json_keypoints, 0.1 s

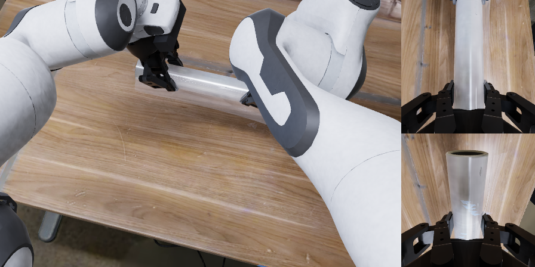R 571 -11 261, 0 34 -94, -100 1 0, 38. L 572 143 250, -1 -40 -92, -100 -1 1, 38. Camera 115 -26 1042, 40 10 -91, 24 -97 0
{"right": {"points": [571.0, -52.7, 373.9, 599.6, -11.5, 261.1, 541.9, -11.2, 261.4]}, "left": {"points": [572.3, 191.3, 360.2, 542.8, 143.1, 250.5, 600.6, 143.5, 250.0]}}

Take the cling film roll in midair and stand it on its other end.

{"right": {"points": [570.9, -53.7, 374.0, 619.9, -12.6, 261.1, 521.4, -12.0, 261.6]}, "left": {"points": [572.6, 191.1, 360.8, 562.0, 143.0, 250.9, 582.2, 143.2, 250.8]}}
